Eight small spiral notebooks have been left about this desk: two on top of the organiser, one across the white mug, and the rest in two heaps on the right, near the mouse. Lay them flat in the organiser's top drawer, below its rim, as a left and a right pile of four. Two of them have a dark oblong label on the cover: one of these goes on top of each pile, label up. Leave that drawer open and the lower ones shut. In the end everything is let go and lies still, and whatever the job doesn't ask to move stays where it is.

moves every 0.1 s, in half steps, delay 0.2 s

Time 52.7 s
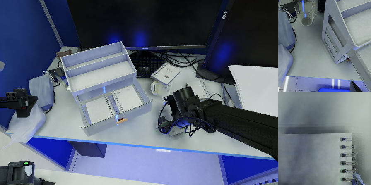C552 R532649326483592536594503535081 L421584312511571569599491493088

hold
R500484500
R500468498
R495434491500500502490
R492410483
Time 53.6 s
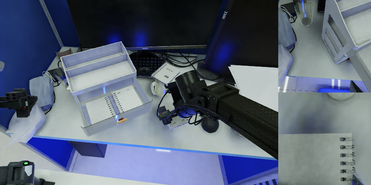C552 R529627325480590538593504537081 L421584312511571569599491493088

R462392503492498503490
R454410500490498501490
R435446492490498501490
R420472485494498501490
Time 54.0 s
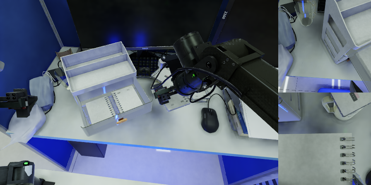C552 R522600327477590537592508539081 L421584312511571569599491493088

R395494478494500501490
R374500477496502502490
R364506476496502502490
R364506478498502502490
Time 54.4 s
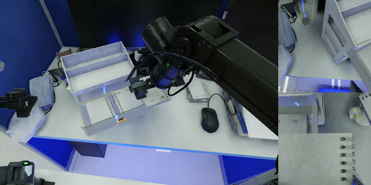C552 R503594324473591533590511543081 L421584312511571569599491493088

R375504481
R383502482498504500490
R414504488
R441506491
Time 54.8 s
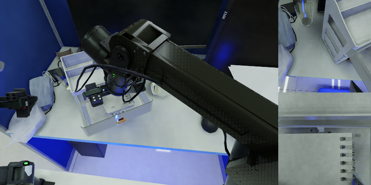C552 R475594318471590531588513545081 L421584312511571569599491493088

R476504499
R496504502
R507502505
R505502505
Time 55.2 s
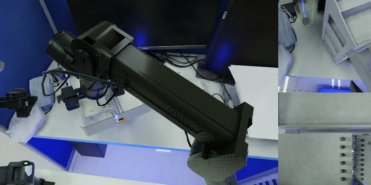C552 R464594316471591530589514544081 L421584312511571569599491493088

R503504506
R500502504
R500502502
hold
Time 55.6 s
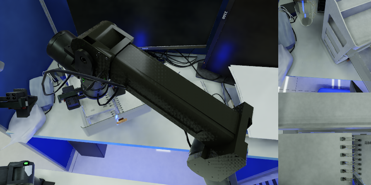C552 R464595317472591531589513543081 L421584312511571569599491493088

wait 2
R500522500
R500544500
R497546504
R493536507505500507490
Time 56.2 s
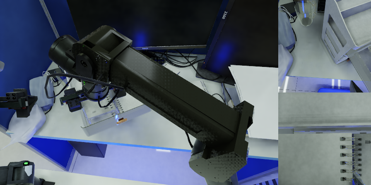C552 R465599317474592530590511543081 L421584312511571569599491493088

R493526507505500507490
R493520505503500506490
R495514505
R496510502
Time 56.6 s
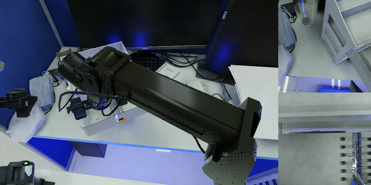C552 R465608317474592530590512543081 L421584312511571569599491493088

R496504502
R496498502
R498496500502498504514
R498496500500498502508
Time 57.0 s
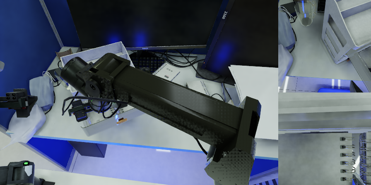C552 R465611317473591531590512542081 L421584312511571569599491493088

R498496500500500502506
R498496500
hold
hold
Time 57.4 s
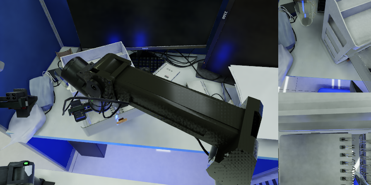C552 R465610317472591532590513542087 L421584312511571569599491493088

R498482498
R498466498
R506454499
R514452500
R540466511498502496500
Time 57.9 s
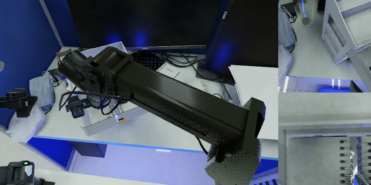C552 R464605318471590533589514542087 L421584312511571569599491493088

R563480521497502494500
R595486533497504494500
R614484543500506496500
R625484547500506496500
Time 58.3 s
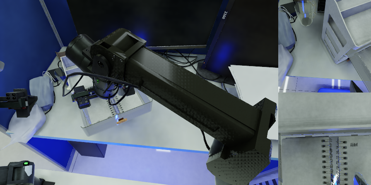C552 R473598321473591533591513540087 L421584312511571569599491493088

R623486552500508496500
R623500548500508496500
R622512546500508496500
R617528548502506498500
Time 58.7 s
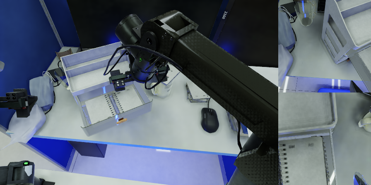C552 R497595332477591535594511533087 L421584312511571569599491493088

R611540551502506498500
R605556550502508498500
R602566548504508498500
R599570549504508498500
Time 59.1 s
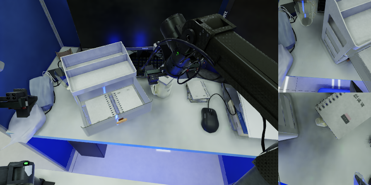C552 R522602342483592536597508524087 L421584312511571569599491493088

R597570549504508498500
R597572551504506500500
R599576551502506500500
R599574551504506500500
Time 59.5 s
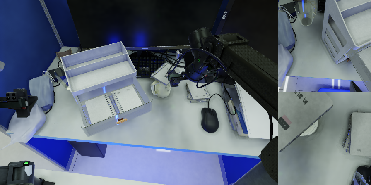C552 R543616350489592538599505516087 L421584312511571569599491493088

R597570551504504498500
R574564545
R553558538502500500500
R524542529
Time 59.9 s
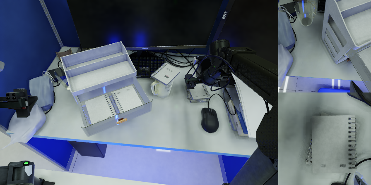C552 R563630359493592539599504510087 L421584312511571569599491493088

R507530521
R495514513
R495506507
R494502503
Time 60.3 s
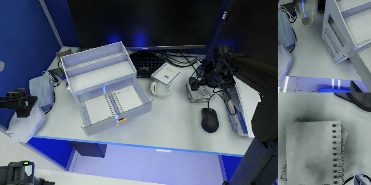C552 R568638364494592539600503509087 L421584312511571569599491493088

R494502503
R494502501
R494502501
R496502500
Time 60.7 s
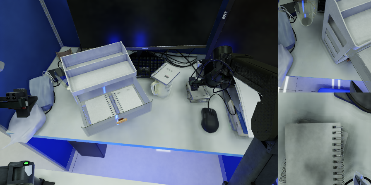C552 R568638364494592540600503509087 L421584312511571569599491493088

hold
hold
hold
hold
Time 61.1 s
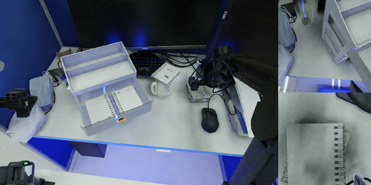C552 R568638364493592540599504510087 L421584312511571569599491493088

R497518508
R496534519
R496536519
R500528516
R502518514
R501516510
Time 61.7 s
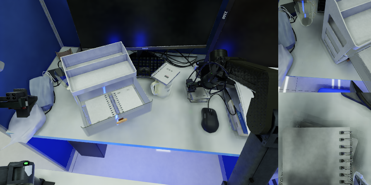C552 R567644367492592539599504511087 L421584312511571569599491493088

R501508506
R502504504
hold
hold
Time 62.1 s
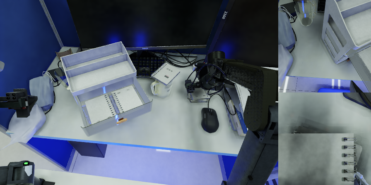C552 R567647368492592539599504511087 L421584312511571569599491493088

R502500500500502500483
R502500500500502500483
R502500500500502500490
R502500500500502500490
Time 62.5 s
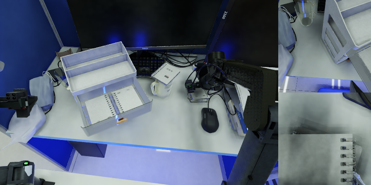C552 R567647368492591540599504511081 L421584312511571569599491493088

R502502500500500500490
R502496500
R500492500
R500476500
R500458500
R490432485
